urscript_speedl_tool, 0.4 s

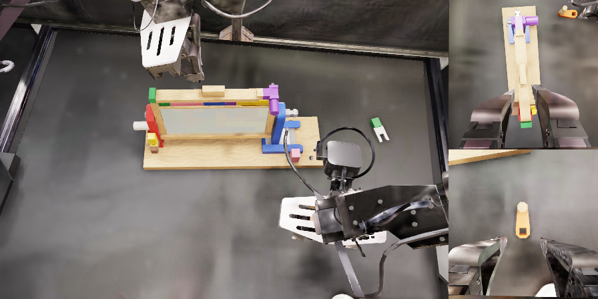R 152 650 160, 3 98 18, 99 0 -14, 45. L -43 459 347, 31 95 -4, -6 -2 -100, 20. Camera 699, -1 90 43, 100 1 0

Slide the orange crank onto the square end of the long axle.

speedl(in_tool([0.002, 0.002, 0.038, 0.00, 0.00, 0.00]), a=5) # right
rq_move(91) # right
speedl(in_tool([0.000, 0.000, 0.000, 0.00, 0.00, 0.00]), a=5) # left
rq_move(182) # left
